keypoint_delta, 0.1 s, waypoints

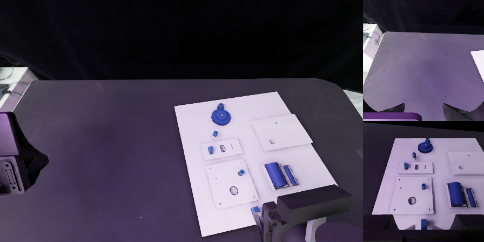R 184 432 37, -15 65 75, 98 0 19, 32. L -258 277 97, -8 68 73, 100 2 9, 73. Camera 491, 1 84 55, 100 -1 0

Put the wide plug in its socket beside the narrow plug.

R499502499503500501493500500 L500500500499501500499501500
